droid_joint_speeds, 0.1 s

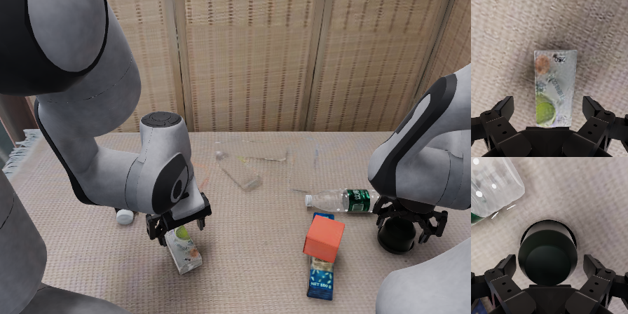R joints -6 2 -13 -164 1 165 -35, 332 -367 49, -1 1 -100, -51 -86 0, 85. L joints -16 1 -1 -163 -1 165 93, 344 149 55, 0 0 -100, -45 89 0, 85. Camera -156 42 725, 75 -3 -66, -4 -100 0

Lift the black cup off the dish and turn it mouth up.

[0.01, 0.00, -0.01, 0.00, 0.01, 0.00, -0.01, 0.00, 0.10, -0.50, -0.03, -0.01, 0.00, -0.46, -0.48, 0.01]
